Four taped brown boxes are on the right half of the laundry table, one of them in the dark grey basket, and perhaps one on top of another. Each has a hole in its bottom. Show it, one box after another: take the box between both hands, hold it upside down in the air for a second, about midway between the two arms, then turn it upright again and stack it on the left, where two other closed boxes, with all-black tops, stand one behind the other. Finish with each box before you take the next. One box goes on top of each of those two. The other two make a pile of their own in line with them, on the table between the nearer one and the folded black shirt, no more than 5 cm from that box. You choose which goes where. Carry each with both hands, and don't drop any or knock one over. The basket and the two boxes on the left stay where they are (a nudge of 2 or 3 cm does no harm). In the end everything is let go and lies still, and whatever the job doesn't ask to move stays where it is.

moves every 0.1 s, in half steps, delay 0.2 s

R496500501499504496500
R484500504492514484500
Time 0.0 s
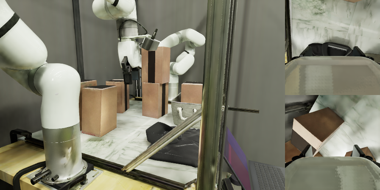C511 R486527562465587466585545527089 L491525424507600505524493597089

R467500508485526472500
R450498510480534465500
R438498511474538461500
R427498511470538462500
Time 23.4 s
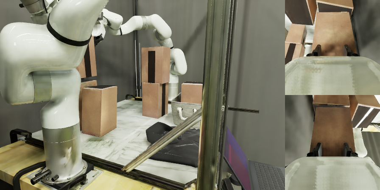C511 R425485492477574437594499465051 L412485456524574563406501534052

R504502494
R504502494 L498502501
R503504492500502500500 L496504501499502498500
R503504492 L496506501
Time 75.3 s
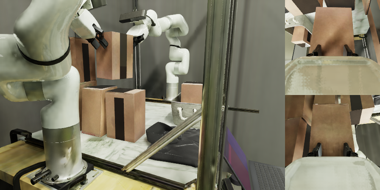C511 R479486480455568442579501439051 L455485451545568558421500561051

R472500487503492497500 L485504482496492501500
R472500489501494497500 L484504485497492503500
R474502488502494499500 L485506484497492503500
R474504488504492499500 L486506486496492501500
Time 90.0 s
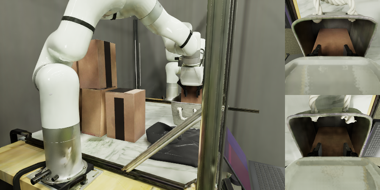C511 R581546508490597478591500459050 L564546471513595528409500541051

hold
R499494498498500501500 L499492503
R499488498 L501488502504500499500
R500476500495500504500 L501474502507500497500
R502466499491500504500 L499464498507500497500
R503454497487502505500 L499452498510502494500
R501448497486502508500 L499446498514504492500
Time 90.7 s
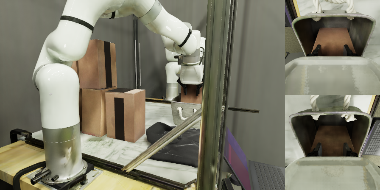C511 R581543508488596476591501459050 L564543472514594531409500541051

R502440493481502507500 L496440495516504492500
R501436491479504508500 L494438496518504491500
R499440492480504510500 L493440494518504491500
R498444490480502510500 L495444491518502491500
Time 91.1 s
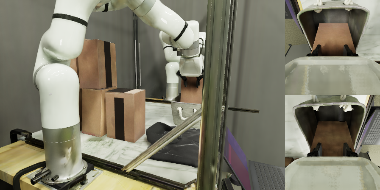C511 R581531507482592465590501457050 L564531472520589540410500543051

R496448489479500508500 L494450490520500490500
R493452488479500508500 L492454490518500491500
R491458488480498510500 L489458489518500491500
R491462488481498512500 L491458488520500490500
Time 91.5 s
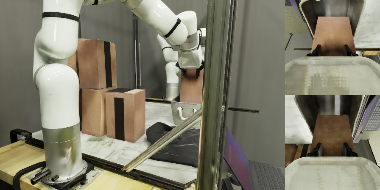C511 R580520505475584452589500455050 L563520470526581553410500544051

R489464487480500510500 L489462487518500491500
R486466486480498510500 L487466488518500491500
R482470487480498510500 L485468489518498491500
R480472488482498509500 L483470489518498491500
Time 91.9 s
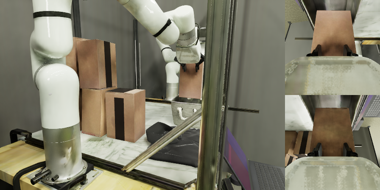C511 R577511501470573439590500456050 L561511468532570564410500544051

R478474487482498509500 L482470487518498491500
R475474486480498510500 L480472486519498493500
R473476487480498510500 L478472487519498493500
R471478485482498509500 L476472488518498491500
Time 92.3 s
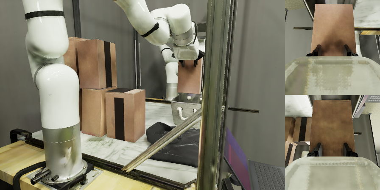C511 R573505498466561428591500458050 L558505465535558573410500543051

R467478487482498509500 L472472487520498490500
R465476488479500508500 L470472488521496492500
R461474487479500508500 L467470487519496493500
R460474485482498509500 L467470487518498491500
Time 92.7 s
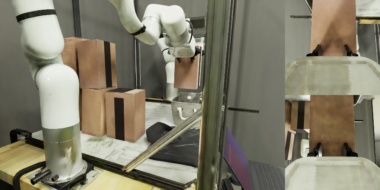C511 R567499495464546419591500459050 L552499463537544582409500541051

R456472487482500509500 L463468488518498491500
R455472487482500509500 L459468488519498493500
R453468488480500510500 L455464489521498492500
R448462488479500508500 L453464488521498492500
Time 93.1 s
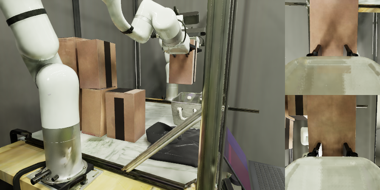C511 R559492491463531412592500461050 L545492460538529588408500540051

R446460488481500507500 L451460489519498493500
R444456487482502509500 L449458490519500493500
R449458490482502509500 L450458493516500492500
R454462492483502506500 L454462496514500492500
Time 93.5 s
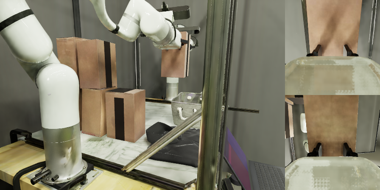C511 R549484489462515409592500462050 L536483458539513591408500539051

R463468493489502504500 L463468497511500496500
R470474494491502505500 L469476497509500496500
R479482495493500503500 L478484500507500497500
R486490497 L485492501
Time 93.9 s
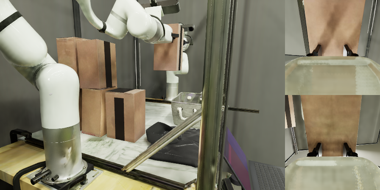C511 R540476487461503408592500461050 L527476457540502592408500540051

R493496498 L494496500
hold
hold
hold
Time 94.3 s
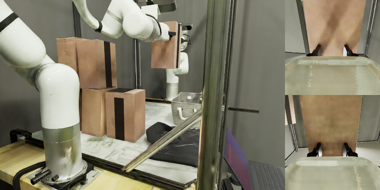C511 R538474487461501408592500461050 L525474457540500592408500540051

R498500501490502480500 L499500503491500478500
R498500501482502460500 L499500503482500458500
R500502500475500439500 L498500501473498440500
R499500498466500423500 L498500501466498423500
R499500498463500415500 L500500500465500415500
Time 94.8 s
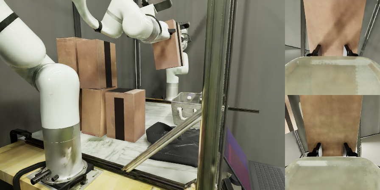C511 R538474487461501408589474462050 L525474457540500592411526538051

R500500500461500408500 L500500500462500407500
R500500500460500406500 L499502503460500406500
R500500500461500408500 L499502503461500408500
R500500500461500408500 L499502503461500408500
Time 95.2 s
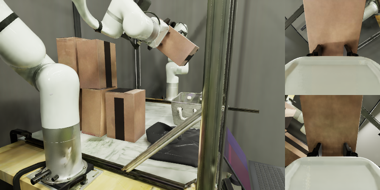C511 R538474486461500408547414480050 L525474457540499592453586521051

R500500500461500408500 L500502500459500409500
R499500498461500408500 L500502500459500409500
R497498499461500408500 L499502503461498408500
R498498501461502408500 L499502503461498408500
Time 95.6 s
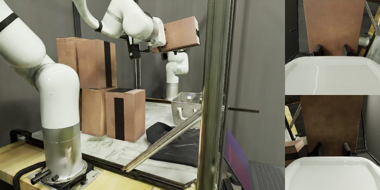C511 R538475486461500408474404510050 L525474457540500592526596489051

R500498500461502408500 L500504500461500408500
R500498500463500414500 L500504500463500414500
R497498499465500419500 L500502500465500419500
R497498499472500438500 L500502500472500438500
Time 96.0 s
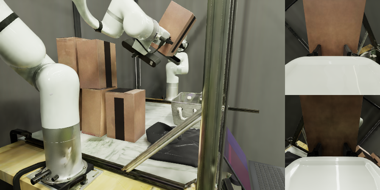C511 R538474486461500408419453534050 L525474457539500592582546465051

R498498501480500454500 L501502502481500456500
R498498501490502478500 L501502502491500478500
hold
hold
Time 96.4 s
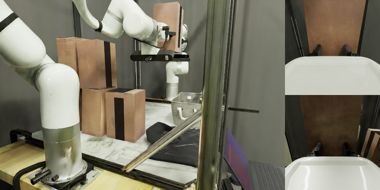C511 R538474486461500408408499539050 L525474457539500592592501461051

hold
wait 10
R497500499508500521500 L500502500509500522500
R497500499518500542500 L500502500516500543500
R498500501525500561500 L498502501525500561500
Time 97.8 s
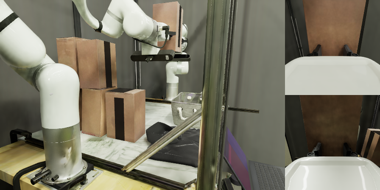C511 R538474486461500408408495539050 L525474457539500592592504461051

R498498501531500576500 L498500501534500577500
R497498499537502586500 L500502500537500585500
R497498499539502592500 L501502502539500592500
R498498501538500593500 L501502502540500594500
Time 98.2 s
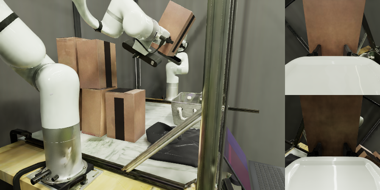C511 R538474486461500408425441531050 L525474457540500592575558468051

R498498501540500594500 L499502503539498592500
R498500501539500592500 L498502501539498592500
R499498498539500592500 L500502500540500594500
R499500498540500594500 L500502500540500594500
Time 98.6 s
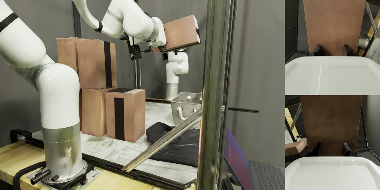C511 R538474486461501408488401504050 L525474457539500592512599495051

R500500500538500593500 L498502501539500592500
R498500501538500593500 L499502503539500592500
R498500501539500592500 L499502503539500592500
R497500499537502586500 L500502500537500586500
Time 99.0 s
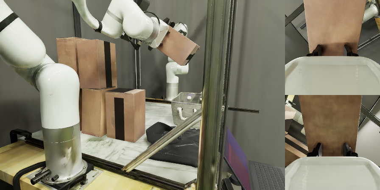C511 R538474486461500408559423475050 L525474457540500592442577526051

R499498498534500579500 L500500500535498581500
R500500500526500563500 L500500500526498563500
R498500501518500547500 L501500502519500544500
R501502491512502521500 L500500494505502524500
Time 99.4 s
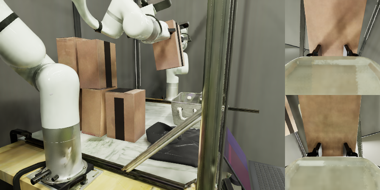C511 R538474486461501408591484461050 L525474457539500592409516539051

R504502483508504499500 L501502487494502507500
R504500477509504496500 L501498480491504504500
R505500473509504496500 L499500475487506505500
R504500471509506495500 L497496475489504504500
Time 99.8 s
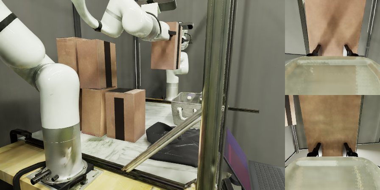C511 R538475484459504409591500459050 L525474455541505591409500541051

R502502471510506494500 L495500476487504505500
R500502472510504494500 L494502472485504506500
R498500473511504496500 L493500475488504507500
R496502474511506496500 L491504476488504507500
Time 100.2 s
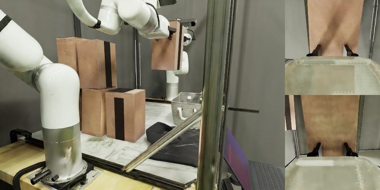C511 R539475479456513411590500456050 L525475449544516588410500544051

R494502474510506494500 L486506475485504506500
R493504475510504494500 L488504475485504506500
R490504474510504494500 L486504475488504507500
R488506475510504494500 L484506476488504507500
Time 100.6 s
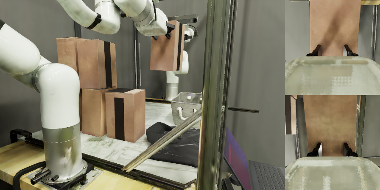C511 R539476473454523414588500453050 L523475444546528584412500547051

R487504477509504495500 L483506479488504507500
R485504478509504495500 L483506479488504507500
R483504479510504494500 L481506479488502507500
R482506481510504494500 L482504481488502507500
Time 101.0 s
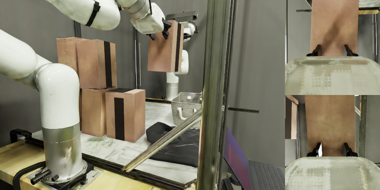C511 R537477469453531417587500451050 L519476439546539580414500550051

R482506481509502495500 L480504482489502504500
R480506482509502495500 L478502483489502504500
R479506484509504495500 L479504484490502506500
R479506484509502495500 L478502487491502505500
